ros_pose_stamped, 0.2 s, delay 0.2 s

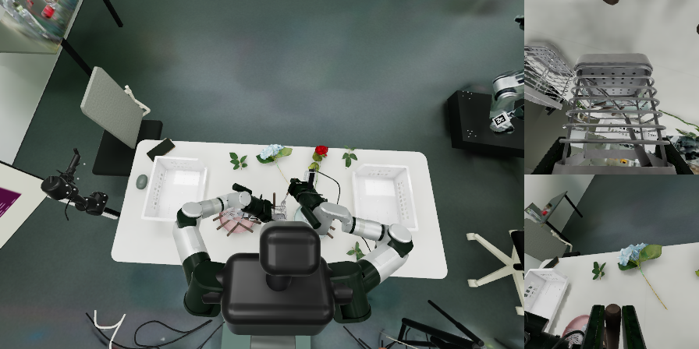R 417 -99 347, 78 37 -50, 15 -89 -43, 13. L 312 -12 138, -14 -72 -68, 96 6 -26, 78. Camera 49 44 1434, 35 0 -94, 1 -100 0
right_pose: {position: {x: 0.4168, y: -0.0993, z: 0.3470}, orientation: {x: -0.864, y: 0.032, z: -0.445, w: 0.233}}
right_gripper: {position: 0.0134}
left_pose: {position: {x: 0.3123, y: -0.0117, z: 0.1380}, orientation: {x: 0.591, y: 0.701, z: -0.349, w: 0.193}}
left_gripper: {position: 0.0777}

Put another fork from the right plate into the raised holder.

right_pose: {position: {x: 0.4071, y: -0.0412, z: 0.3348}, orientation: {x: -0.831, y: -0.139, z: -0.476, w: 0.251}}
right_gripper: {position: 0.0000}
left_pose: {position: {x: 0.3126, y: -0.0115, z: 0.1378}, orientation: {x: 0.592, y: 0.701, z: -0.348, w: 0.193}}
left_gripper: {position: 0.0360}
